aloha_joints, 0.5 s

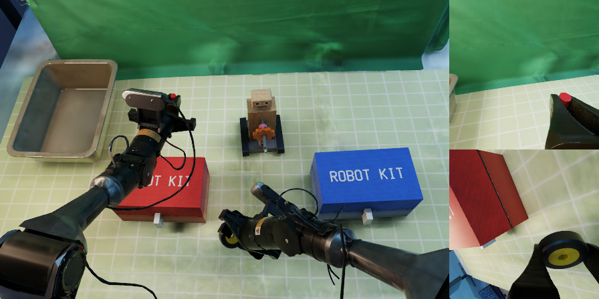R joints 54 103 -58 29 17 55, 234 64 59, 20 53 -82, -39 -73 -57, 54. L joints -12 102 -56 0 -24 0, 501 202 176, 94 -18 -30, -19 -98 0, 11. Camera -2 5 851, 49 10 -87, 5 -100 -8
[-0.203, 1.773, -0.972, -0.002, -0.426, -0.005, 0.12, 0.938, 1.796, -1.016, 0.502, 0.303, 0.951, 0.54]

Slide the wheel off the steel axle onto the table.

[-0.203, 1.773, -0.972, -0.002, -0.426, -0.005, 0.00, 0.896, 1.912, -1.265, 0.332, 0.722, 1.388, 0.13]
